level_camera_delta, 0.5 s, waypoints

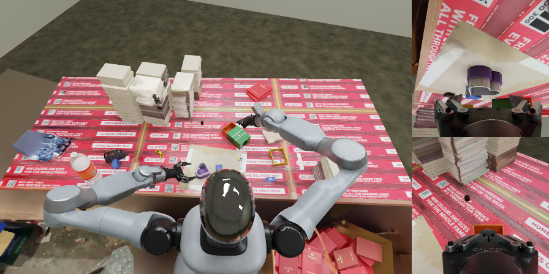R 162 1031 804, -46 72 52, 75 1 66, 0. L -85 1126 548, 78 51 36, -42 0 91, 85. Camera 1192, -1 83 56, 100 2 0

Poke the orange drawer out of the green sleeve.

R465556546483500484500 L500500500500500500501
